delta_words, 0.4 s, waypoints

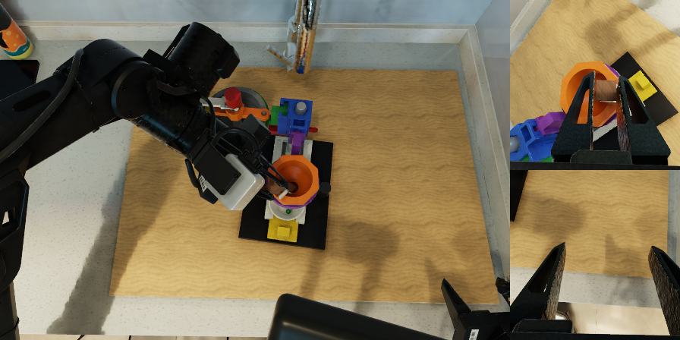R 278 531 39, -2 68 74, 100 -1 4, 63. L 24 487 164, 74 60 -31, -63 44 -64, 14. Camera 706, 0 93 36, 100 0 0

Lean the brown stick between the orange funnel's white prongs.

R right 0 open 1 L left 1 down 4 away 2 tipleft 1 open 17
